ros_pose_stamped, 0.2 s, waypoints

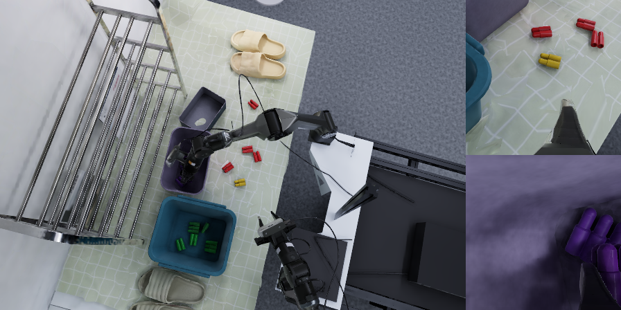R 474 24 51, 22 34 -91, -11 -92 -37, 28. L 146 112 178, 50 -64 -58, -77 -64 5, 43. Camera 239 219 1309, 6 -25 -97, -97 -26 0
right_pose: {position: {x: 0.4745, y: 0.0243, z: 0.0507}, orientation: {x: -0.975, y: 0.075, z: -0.100, w: 0.182}}
right_gripper: {position: 0.0280}
left_pose: {position: {x: 0.1461, y: 0.1124, z: 0.1782}, orientation: {x: 0.810, y: -0.367, z: 0.405, w: 0.213}}
left_gripper: {position: 0.0430}

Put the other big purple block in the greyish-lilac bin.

right_pose: {position: {x: 0.4726, y: 0.0290, z: 0.0459}, orientation: {x: -0.976, y: 0.071, z: -0.097, w: 0.181}}
right_gripper: {position: 0.0000}
